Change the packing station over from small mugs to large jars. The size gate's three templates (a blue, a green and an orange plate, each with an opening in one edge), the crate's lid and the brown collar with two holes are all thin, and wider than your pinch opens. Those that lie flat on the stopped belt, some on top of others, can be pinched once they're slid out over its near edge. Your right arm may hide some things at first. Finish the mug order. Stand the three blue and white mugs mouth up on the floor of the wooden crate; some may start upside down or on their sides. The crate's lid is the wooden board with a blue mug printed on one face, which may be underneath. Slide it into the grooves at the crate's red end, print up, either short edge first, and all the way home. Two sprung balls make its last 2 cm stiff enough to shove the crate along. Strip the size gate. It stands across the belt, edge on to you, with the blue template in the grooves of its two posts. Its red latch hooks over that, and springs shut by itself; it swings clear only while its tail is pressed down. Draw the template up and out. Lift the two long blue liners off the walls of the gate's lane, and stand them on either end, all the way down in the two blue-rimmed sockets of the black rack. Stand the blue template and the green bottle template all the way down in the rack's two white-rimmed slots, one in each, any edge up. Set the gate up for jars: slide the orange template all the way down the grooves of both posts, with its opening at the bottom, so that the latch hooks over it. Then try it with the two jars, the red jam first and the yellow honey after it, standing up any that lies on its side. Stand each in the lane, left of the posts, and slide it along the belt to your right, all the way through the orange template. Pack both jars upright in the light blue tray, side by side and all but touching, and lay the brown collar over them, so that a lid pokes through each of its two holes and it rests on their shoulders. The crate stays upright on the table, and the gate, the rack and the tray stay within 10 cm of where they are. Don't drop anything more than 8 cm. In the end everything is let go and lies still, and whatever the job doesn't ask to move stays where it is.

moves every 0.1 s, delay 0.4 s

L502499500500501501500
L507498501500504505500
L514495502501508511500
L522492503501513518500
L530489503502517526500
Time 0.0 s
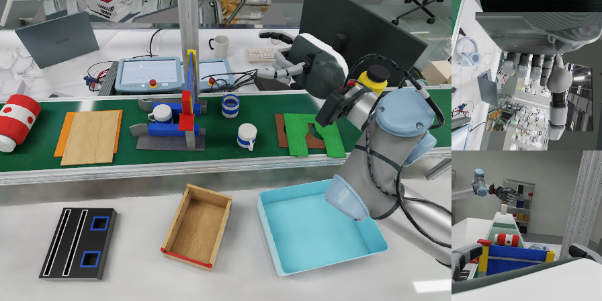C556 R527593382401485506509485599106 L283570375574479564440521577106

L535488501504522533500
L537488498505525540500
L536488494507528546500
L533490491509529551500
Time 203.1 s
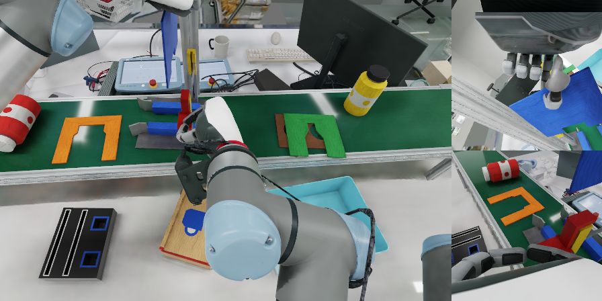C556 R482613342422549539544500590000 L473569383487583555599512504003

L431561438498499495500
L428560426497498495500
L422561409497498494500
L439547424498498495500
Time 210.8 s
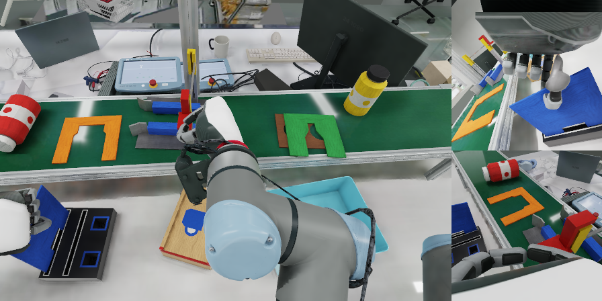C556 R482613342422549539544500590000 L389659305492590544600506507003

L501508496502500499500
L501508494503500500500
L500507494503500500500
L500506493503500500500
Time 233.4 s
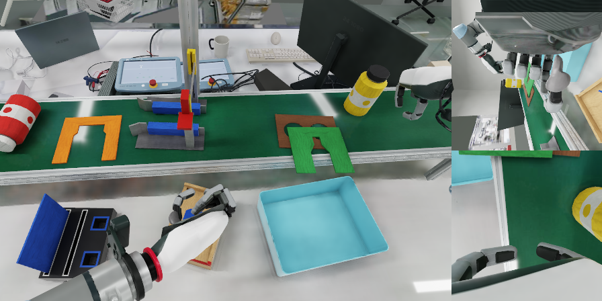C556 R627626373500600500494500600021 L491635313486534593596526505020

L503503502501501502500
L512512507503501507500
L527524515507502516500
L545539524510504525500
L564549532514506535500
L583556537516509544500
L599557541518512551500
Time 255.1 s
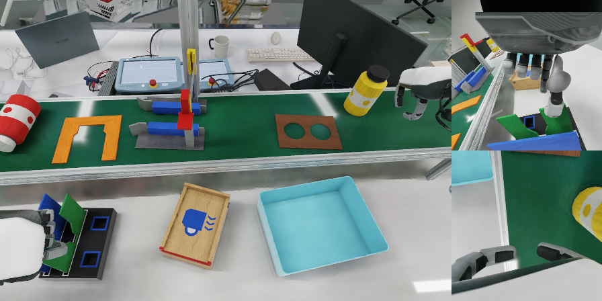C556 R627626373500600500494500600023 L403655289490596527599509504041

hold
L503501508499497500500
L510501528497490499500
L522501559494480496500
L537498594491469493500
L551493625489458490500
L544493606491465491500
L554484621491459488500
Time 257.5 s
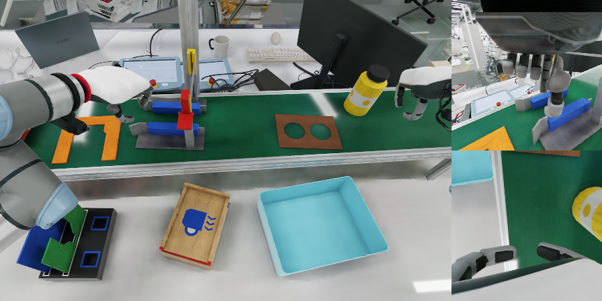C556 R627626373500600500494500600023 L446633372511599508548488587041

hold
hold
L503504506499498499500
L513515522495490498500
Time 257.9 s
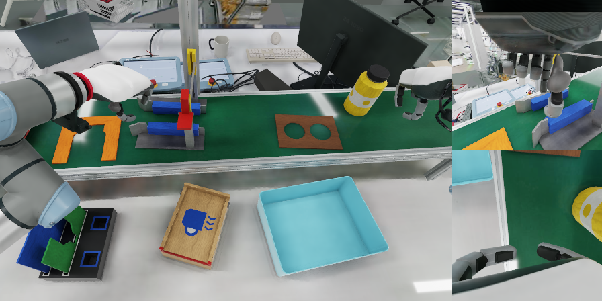C556 R627626373500600500494500600023 L446632373511599508546488588041

L526527543492479496500
L539538559489468496500
L548541567489462496500
L550538563491462498500
L543528549493468499500
L530518532496478500500
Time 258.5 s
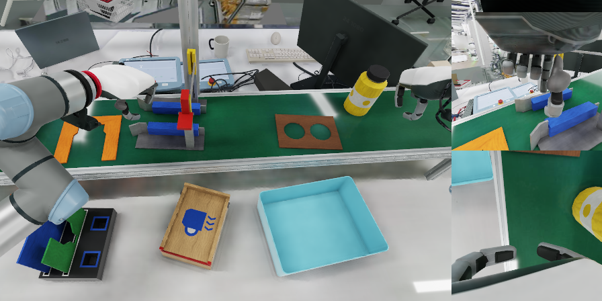C556 R627626373500600500494500600023 L449636377512599505539491592041

L518510518498487500500
L510505509499493500500
L505502504500497500500
L502500502
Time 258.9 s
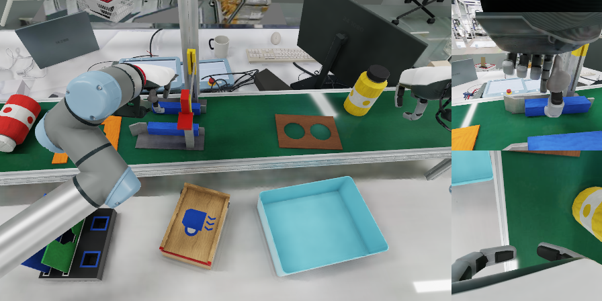C556 R627626373500600500494500600023 L460645392513599500510498599041

hold
hold
hold
hold
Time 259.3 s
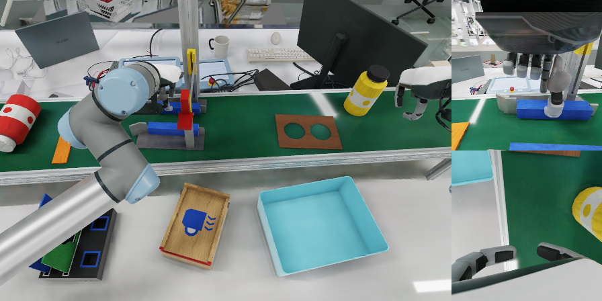C556 R627626373500600500494500600023 L463647395513599500502500600041

L500506500
L500512500
L500517500
L499520500
L498522500
L498520500
L498518500
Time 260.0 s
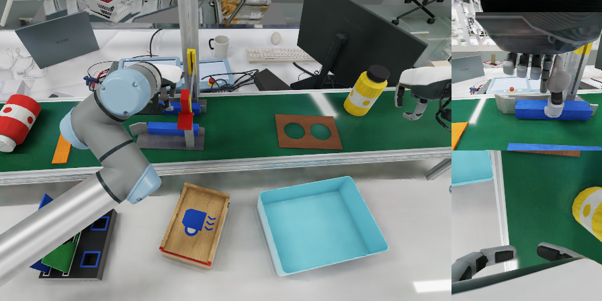C556 R627626373500600500494500600023 L464647396513599500501499600041

L498512500
L498507500
L498504500500499500460
L498502499500499500460
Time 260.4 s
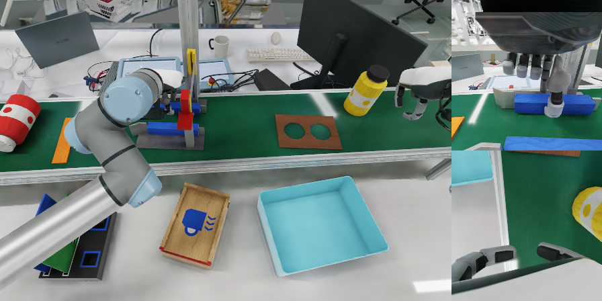C556 R627626373500600500494500600023 L464652396513599501501499600041

L498502499500499500476
L498502499500500500482
L498502499499500500482
L498502499499500500482
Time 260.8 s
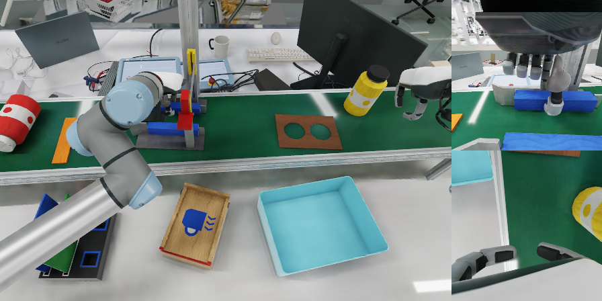C556 R627626373500600500494500600023 L464654396513599501501499600027

L499496499
L499490499
L499487499
L499481500
L500476502
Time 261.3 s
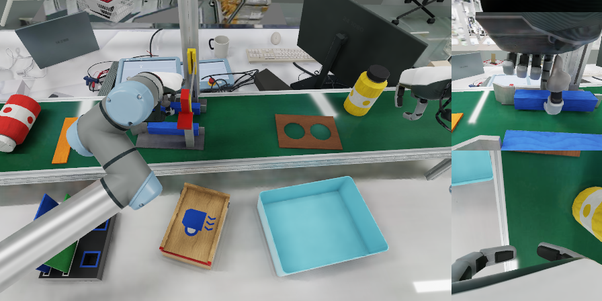C556 R627626373500600500494500600023 L464654396514599501501499600025

L501473502
L501473502
L501472502
L501472502
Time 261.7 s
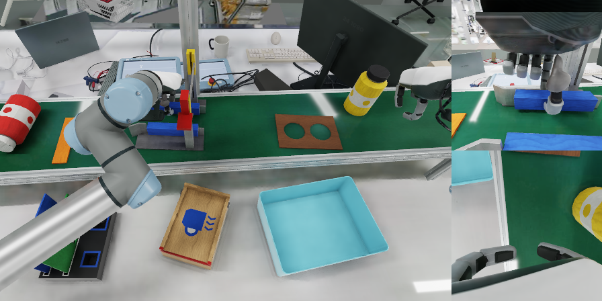C556 R627626373500600500494500600023 L463652395513599499501501600025

L501476502
L501482502
L501487502
L501491502
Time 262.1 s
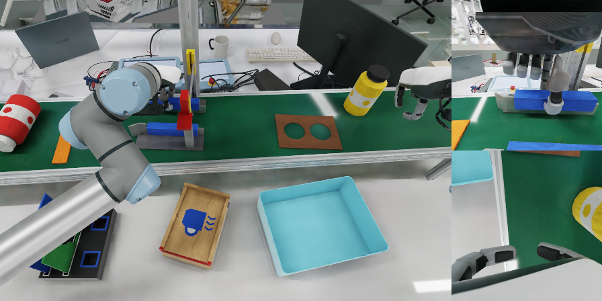C556 R627626373500600500494500600023 L463647395513599499501501600025

L501493502
L501495502
L501496501
hold
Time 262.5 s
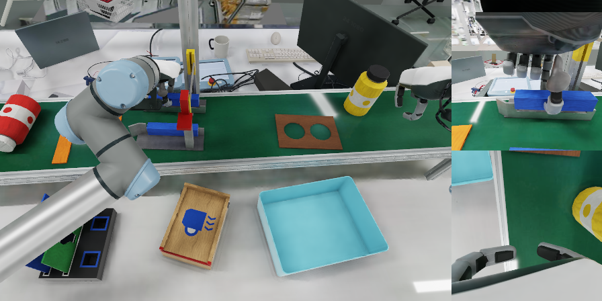C556 R627626373500600500494500600023 L463643395513599499501501600025

hold
hold
hold
hold
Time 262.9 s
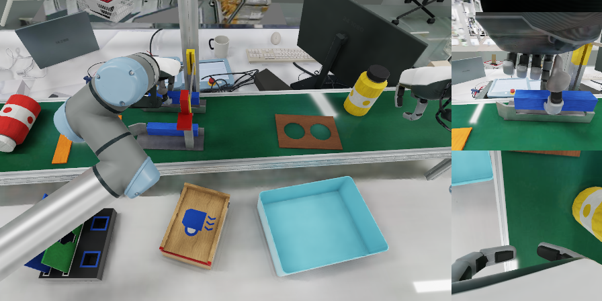C556 R627626373500600500494500600023 L463642396513599500501500600025

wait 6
L499501497499499502490
L498500493498497503490
L497499488496496505490
L497495482494494507490
L495493476492492509490
L492490469491491511490
L489487463490490513490
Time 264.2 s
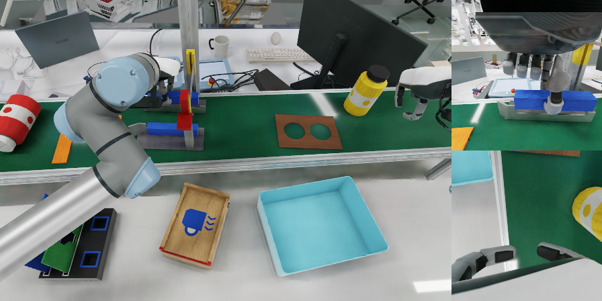C556 R627626373500600500494500600023 L463642395512599499499501600025

L486484456489489514490
L482481450489488515490
L478478445488488516490
L475475441488488517490
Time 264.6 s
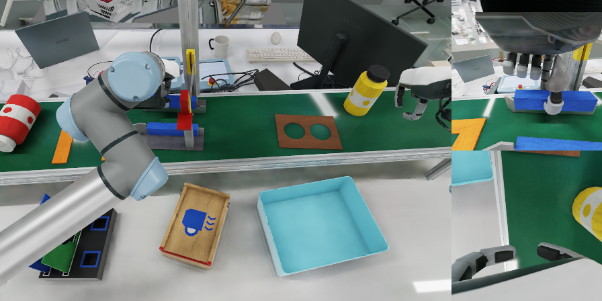C556 R627626373500600500494500600023 L461641390505600494493506600025

L472472438488488518490
L470470436488489518490
L469468436489490517490
L468467437489490517490
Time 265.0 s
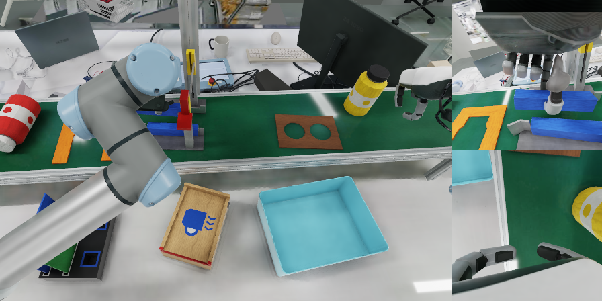C556 R627626373500600500494500600023 L456636377492598483481515597025

L469468441490491515490
L471469446491492514490
L474472453493494512490
L479476462494495510490
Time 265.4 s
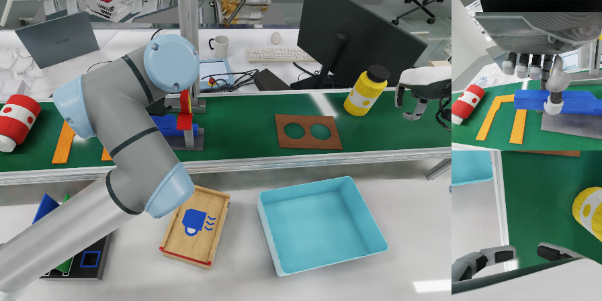C556 R627626373500600500494500600023 L449631364481595474470520593025

L485482472496497507490
L491488482497498505490
L496493490499499502490
L499496495
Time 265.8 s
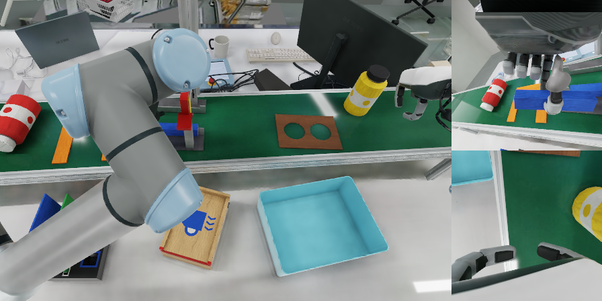C556 R627626373500600500494500600023 L442623350472589465461523589025

L500497498
L501498499
hold
hold
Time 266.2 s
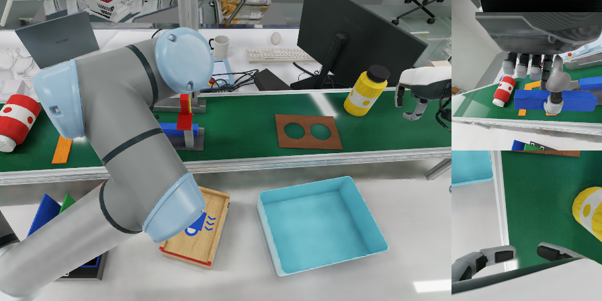C556 R627626373500600500494500600023 L439620345468587462458523588025

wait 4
L497507495499499502490
L489526482497497508490
L477551462495495516490
L462577438493494527490
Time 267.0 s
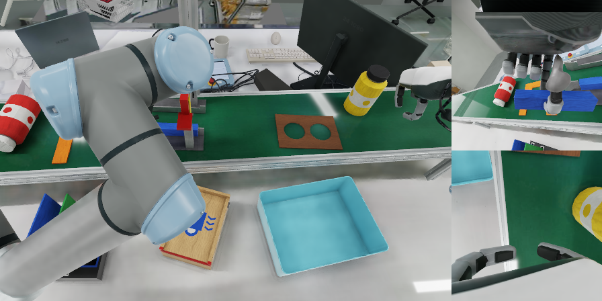C556 R627626373500600500494500600024 L439620345468587462458523588025

L450594416492496538490
L458576429493498533490
L454575419494504539490
L454569415495513544490
L455566410496523549490
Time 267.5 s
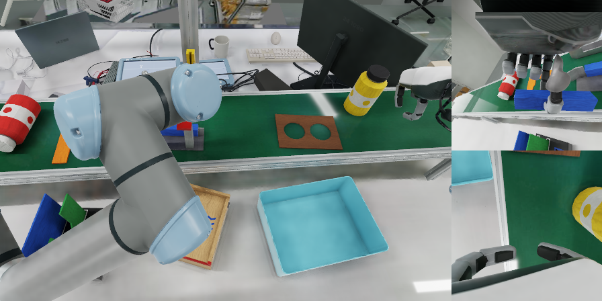C556 R627626373500600500494500600024 L433633335458580457451520585025

L462561412496533550490
L475553421495540547490
L488546434493544540490
L499539447492541532490
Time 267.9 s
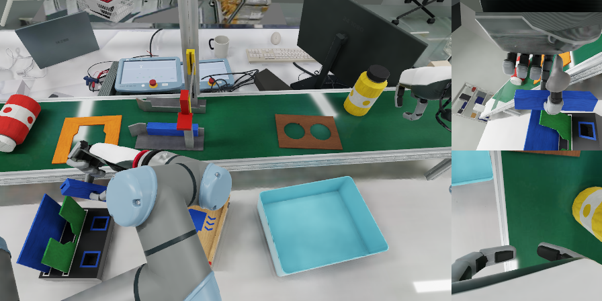C556 R627626373500600500494500600024 L423649317436562455449509586025

L504530462493533522490
L504520475495522514490
L503512486497513508490
L500507492498507505490
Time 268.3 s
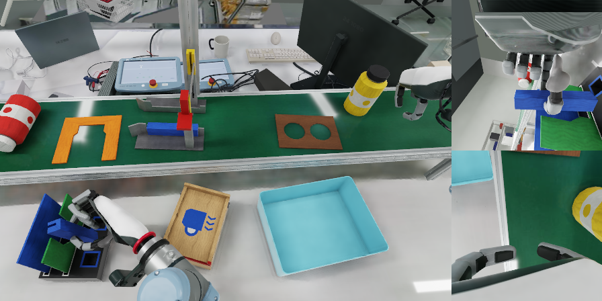C556 R627626373500600500494500600024 L416664296405526482480497598025

L499504496499503503490
L498502498
L498501499
hold
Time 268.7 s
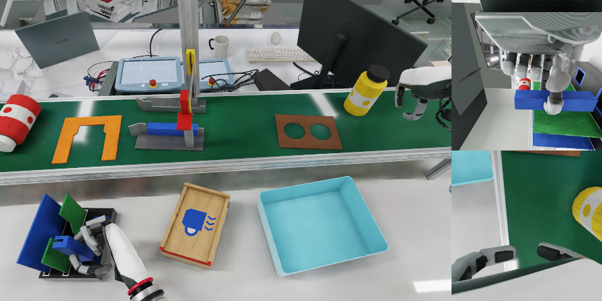C556 R627626373500600500494500600024 L417668290401515498497499600025

hold
hold
hold
hold
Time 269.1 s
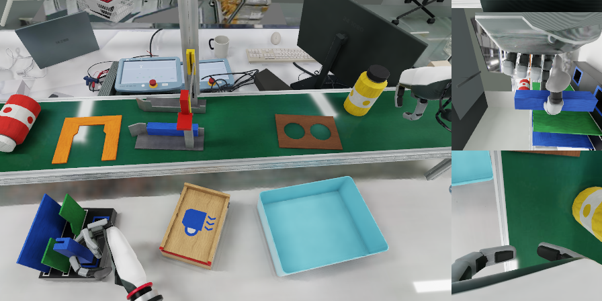C556 R627626373500600500494500600024 L417669290401513500499500600025

hold
L501505500
L502510500500501499490
L502510500
L502511500
L502511500
L501512500
L501512500
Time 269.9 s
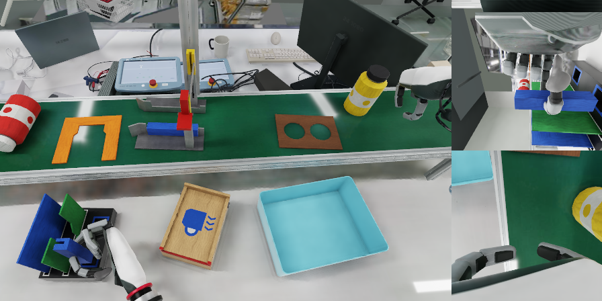C556 R627626373500600500494500600024 L417670290401513500500500600025

L501512500
L501512500
L501512500
L500512500
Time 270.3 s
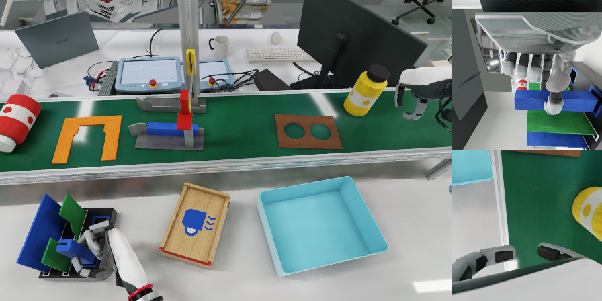C556 R627626373500600500494500600024 L417672290401514500500500600025

L500511500
L500510500
L500510500
L500507500
